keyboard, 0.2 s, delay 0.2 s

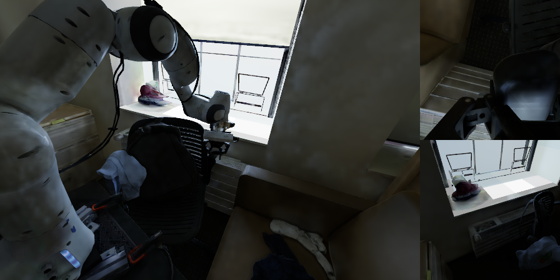R 63 524 761, -1 100 -4, -99 -1 14, 52. Camera 498, 3 48 87, 100 -7 0

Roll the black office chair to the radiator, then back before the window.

> a19 w6 e1 x42
